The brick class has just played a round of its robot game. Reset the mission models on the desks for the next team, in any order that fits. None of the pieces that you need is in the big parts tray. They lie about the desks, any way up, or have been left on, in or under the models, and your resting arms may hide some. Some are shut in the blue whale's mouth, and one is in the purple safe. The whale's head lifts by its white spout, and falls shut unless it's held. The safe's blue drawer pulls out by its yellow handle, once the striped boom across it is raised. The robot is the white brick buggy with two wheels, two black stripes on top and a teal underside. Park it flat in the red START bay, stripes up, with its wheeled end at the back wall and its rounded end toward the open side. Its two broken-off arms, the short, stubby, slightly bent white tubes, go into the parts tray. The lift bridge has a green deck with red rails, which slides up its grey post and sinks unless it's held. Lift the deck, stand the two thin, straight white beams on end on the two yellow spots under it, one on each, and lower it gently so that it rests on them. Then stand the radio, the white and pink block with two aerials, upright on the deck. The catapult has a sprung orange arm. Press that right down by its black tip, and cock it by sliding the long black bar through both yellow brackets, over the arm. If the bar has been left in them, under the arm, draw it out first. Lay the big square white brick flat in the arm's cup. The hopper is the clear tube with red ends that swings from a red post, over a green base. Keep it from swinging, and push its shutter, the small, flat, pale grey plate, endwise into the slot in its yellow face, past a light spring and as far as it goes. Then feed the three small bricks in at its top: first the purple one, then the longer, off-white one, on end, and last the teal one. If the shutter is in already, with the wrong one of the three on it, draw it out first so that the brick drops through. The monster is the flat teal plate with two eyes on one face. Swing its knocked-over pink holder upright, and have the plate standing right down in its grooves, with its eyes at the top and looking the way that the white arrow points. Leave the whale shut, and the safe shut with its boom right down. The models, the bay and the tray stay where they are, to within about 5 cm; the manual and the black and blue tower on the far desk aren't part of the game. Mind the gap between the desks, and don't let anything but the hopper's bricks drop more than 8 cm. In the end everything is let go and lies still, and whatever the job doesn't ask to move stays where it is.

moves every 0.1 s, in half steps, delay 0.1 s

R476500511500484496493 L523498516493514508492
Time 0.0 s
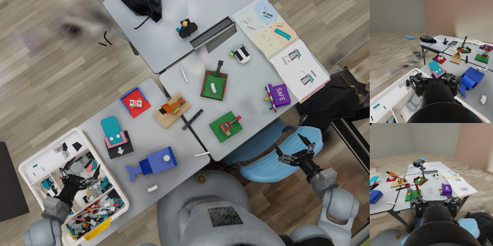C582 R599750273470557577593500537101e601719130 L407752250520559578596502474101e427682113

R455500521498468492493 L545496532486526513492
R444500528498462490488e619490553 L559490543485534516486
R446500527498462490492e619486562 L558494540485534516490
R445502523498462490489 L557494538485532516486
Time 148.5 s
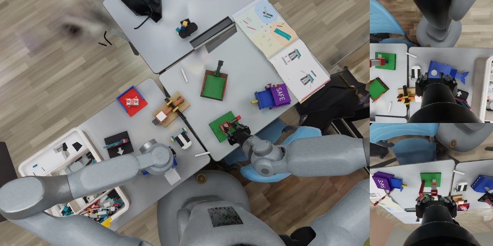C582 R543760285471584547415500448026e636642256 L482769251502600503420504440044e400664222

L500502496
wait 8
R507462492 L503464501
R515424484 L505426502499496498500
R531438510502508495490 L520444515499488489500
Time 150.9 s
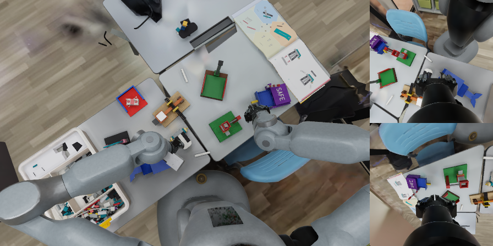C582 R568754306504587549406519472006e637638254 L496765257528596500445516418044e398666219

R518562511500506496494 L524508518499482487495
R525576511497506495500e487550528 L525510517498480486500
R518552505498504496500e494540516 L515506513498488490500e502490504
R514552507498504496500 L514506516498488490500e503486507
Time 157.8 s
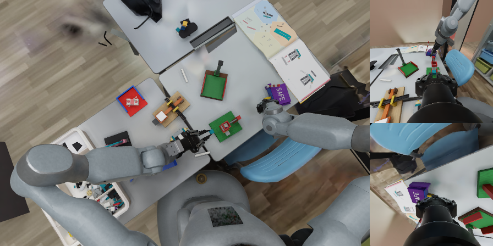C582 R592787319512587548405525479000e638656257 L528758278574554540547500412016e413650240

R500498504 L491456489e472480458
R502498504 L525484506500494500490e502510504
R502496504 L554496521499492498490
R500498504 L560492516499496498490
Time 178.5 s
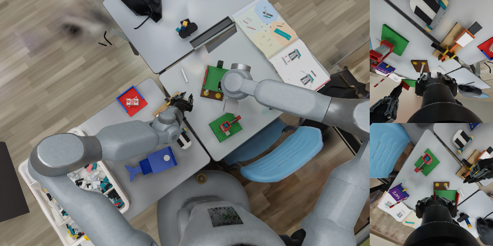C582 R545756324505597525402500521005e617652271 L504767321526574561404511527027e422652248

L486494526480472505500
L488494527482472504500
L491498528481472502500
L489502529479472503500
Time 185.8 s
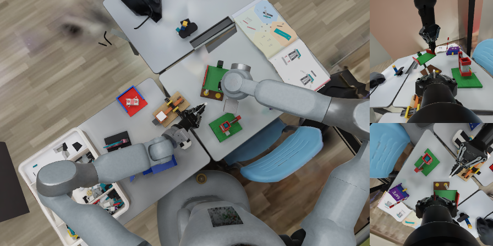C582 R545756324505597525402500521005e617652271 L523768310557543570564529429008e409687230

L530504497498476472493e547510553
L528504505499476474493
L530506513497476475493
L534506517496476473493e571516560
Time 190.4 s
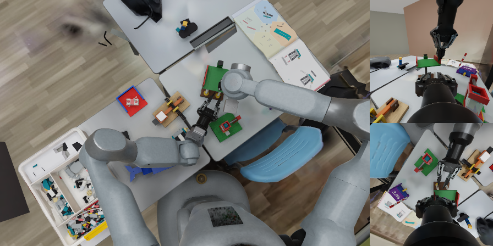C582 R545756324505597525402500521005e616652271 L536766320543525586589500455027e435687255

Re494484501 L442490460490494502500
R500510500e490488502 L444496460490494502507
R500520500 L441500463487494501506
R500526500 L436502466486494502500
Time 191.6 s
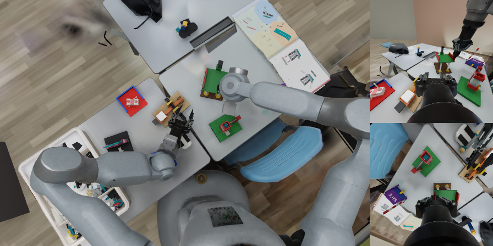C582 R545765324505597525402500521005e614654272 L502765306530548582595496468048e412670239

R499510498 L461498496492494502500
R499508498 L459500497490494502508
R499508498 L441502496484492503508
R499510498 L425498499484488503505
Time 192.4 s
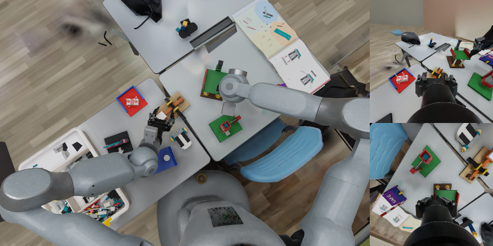C582 R545767324505597525402500521005e614655273 L479766304519565574598496479062e401659224

L455500503490494502500
R500500500500500500519 L455504507492492502506
R500500500500500500519 L438514504486490502506e486496469
R499500498500500500515 L424512511485490505500e487494466
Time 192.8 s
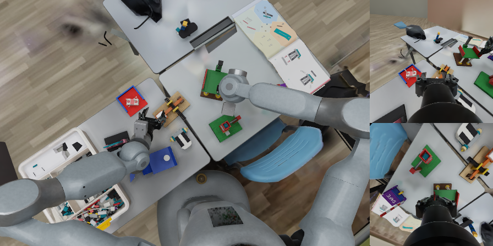C582 R545767324505597525402500521013e614655273 L468767304513573567599496484068e398656218

R498500496500500500505 L454504510490494502500
R500502496 L457508516492492502500
R499502494 L442520513486492504500
R499502494 L434520519486490504500
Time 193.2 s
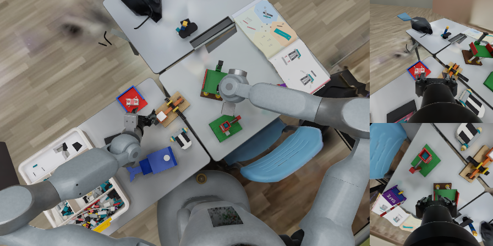C582 R545767324505596526402500521023e614655273 L457770305508579560599497490071e396655214

R500502496 L457512516492492502500
R500502496 L467512515495496503500
R500502496 L471516513494496501500
R500502496 L469516514494496501500
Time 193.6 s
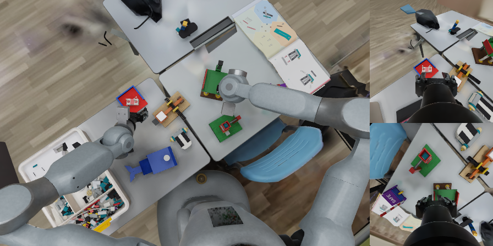C582 R544767324505596526402500521023e614655273 L449773307504583555600499494071e397654215

R500502496 L476514511495496503500
R500502496 L482512508
R500500496 L485510507497498499500
L486508504496498500500
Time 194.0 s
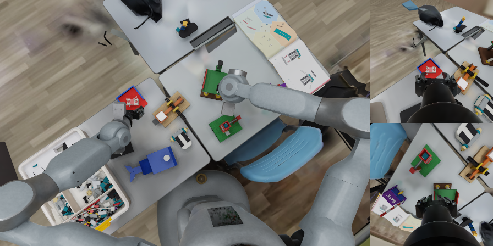C582 R544767324505597526402500521023e614655273 L443776309502585552600500497071e397654217

L489506505
L492506506
L491506504498498501500
L491508504
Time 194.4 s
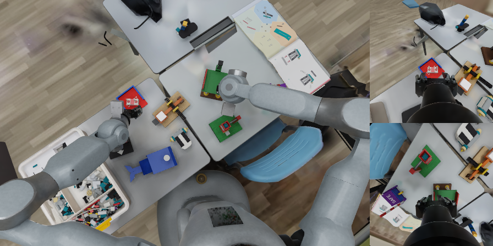C582 R544767324505597525402500521023e614655273 L441778310501586551600500498071e398654217

L495504504
L496502502
hold
hold
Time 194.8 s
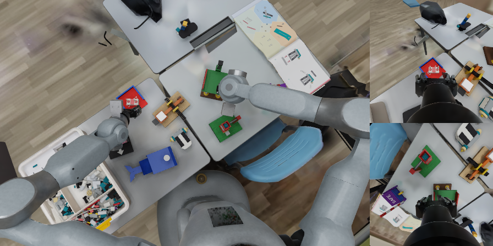C582 R544767324505597525402500521023e614655273 L440778310501586550600500498071e398654218

hold
R501470497 L501520511
R502440495 L501538522497502499500
R497440499 L500536520
R522458501501490502500 L497526521
R552470498500484500500 L499526518
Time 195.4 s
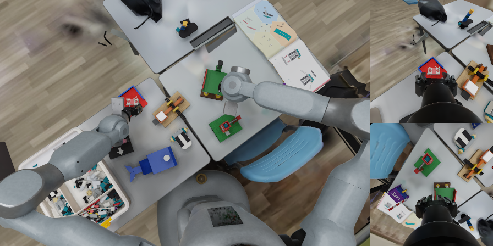C582 R546759323505597525402500520023e617651270 L440784314501587549600500497071e400656223

R561472503502486499500 L501524517
R557478500501484502500 L499514512
R563482502501484502500e564508457 L500504504
R568486504500486500500e563512456
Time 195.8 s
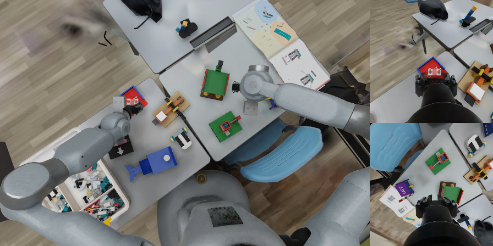C582 R556754323502597525400500509023e627648264 L440788316501587549600500497071e402658227

R563486502498484501500 L503500501500500500460
R564484501501482502500 L503500501500500500460
R568482504503484501500 L503500501502500499460
R566486500500484500500 L503500501502500499460
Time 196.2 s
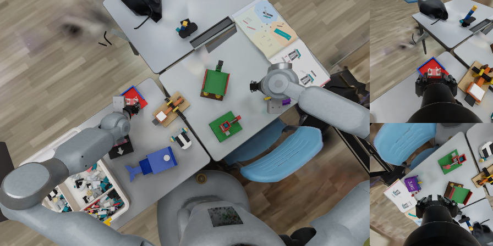C582 R573751323499597526400500495023e641649253 L440788316501587549600500497051e402658227

R566484505500484500500 L502500499500500500460
R568484504501484502500 L502500499500500500460
R569484506501486502500 L509472500
R569484506500486500500 L513442500
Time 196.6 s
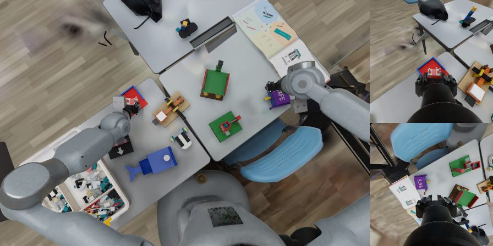C582 R587748323496597525402500482023e649648243 L440787316501587549600500497051e402658226

R570482508500484500500e481380478 L518424505
R554484508501492497500 L514456502
R528490507 L524460504499502498490
Re481468507 L535450504
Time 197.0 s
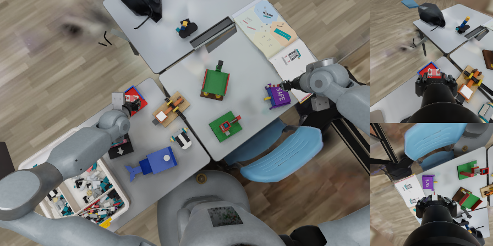C582 R598746324493597524403500474023e648634239 L442776316501587549600500497051e400653223

Re476458509 L543434513502504499490
R503498503 L533460505
L533464505
Re477468506 L542454505
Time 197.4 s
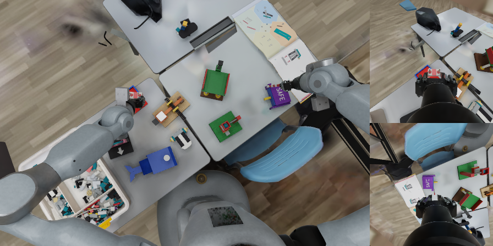C582 R598746324493597524403500474023e645629240 L448767318502587549600500496051e401649222

R496498502e469458510 L555438514502504499490
R503496503 L536462507
L541472508
Re475470507 L553472506500504500490
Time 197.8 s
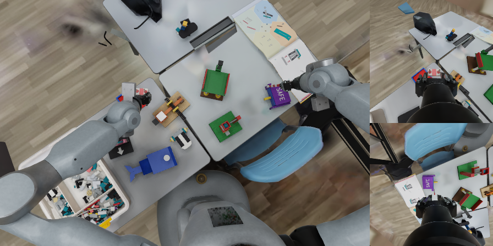C582 R598746324493597524403500474023e641623241 L456758319503587549600500495051e403646224

R496498502e465460510 L571460516502506499490e520492528
R502496504 L542476509
L547488507500504500490
Re475474507 L561496507
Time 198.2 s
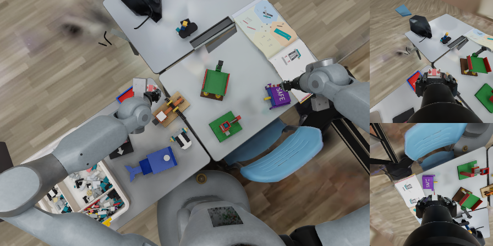C582 R598746324493597524403500474023e637619242 L467752321504587549600500492051e406644229

Re467468509 L577490513502504499490
R503496503 L546494510
L544498509500504500490
Re477480506 L559500513
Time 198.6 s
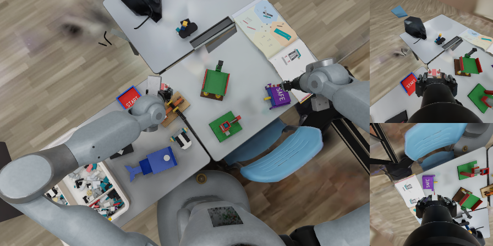C582 R598746324493597524403500474023e633616243 L477751323505587550599500490051e411644236

Re468474508 L576498516500504500490
R501498502 L546500510
L544500510500502500490
L559502513500502500490
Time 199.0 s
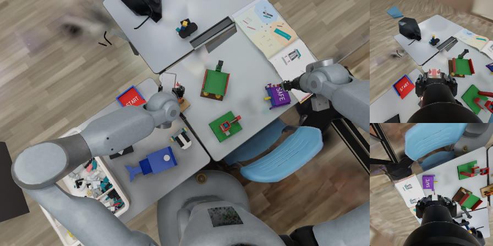C582 R598746324493597524403500474023e629612244 L490751325506587549599501488051e419644244

Re472480506 L577500515499504498490
Re467476509 L544500510
R503498501 L543502511502502499490
L559506513500504500490
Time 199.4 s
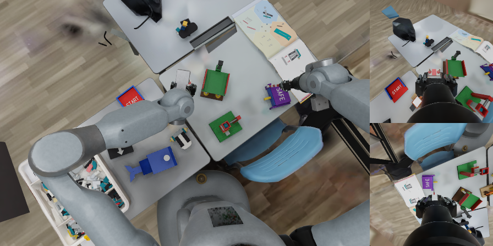C582 R597746324493597524404500474023e625610245 L501751328507587549599500486051e427644251

L576508511
Re478486506 L545502512
Re474484505 L544508510502502499490
L557514514
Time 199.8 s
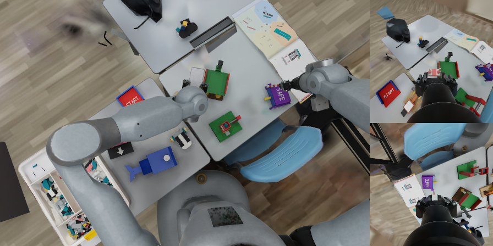C582 R597746324493597524403499474023e624609246 L512752330508587548599500483051e434646256

L569514510500504500490
L544508510
L535510510e519530513
L533514509500502500490e519536513
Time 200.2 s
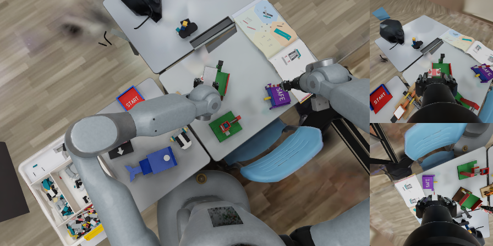C582 R597745324493597524404500474023e622608246 L523755332509587549598500481051e443649261

Re486492502 L536512506
Re484492503 L528506507
L524506504
L517506503
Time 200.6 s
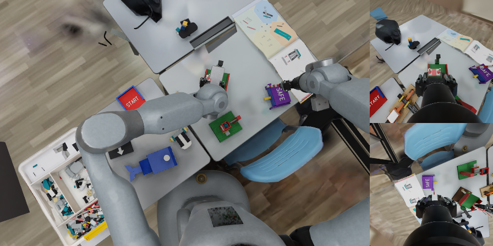C582 R597745324493597524404500474023e620607247 L529757333510587549598500480051e447654263

L514504502e503524503
L514504502e501528502
L512504501
L511502504500502500490
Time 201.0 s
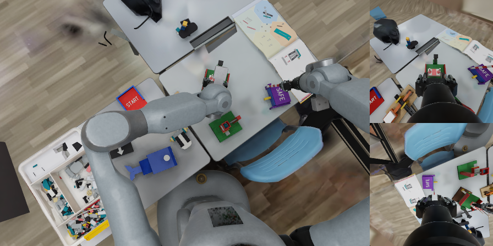C582 R597745324493597524404500474023e620607247 L532758334510587549598500480051e448657264

L512504503
L510504502
L506502499e498518501
L504500500e496516500
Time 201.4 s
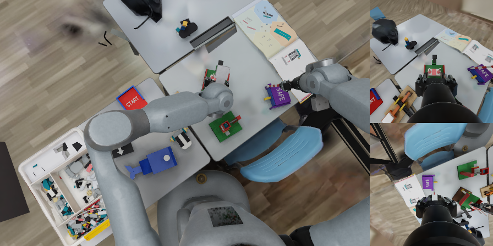C582 R597745324493597524404500474023e620607247 L534759334510587549598500479051e449658265

hold
hold
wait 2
R500516504 L499516498
R499528507 L498528496
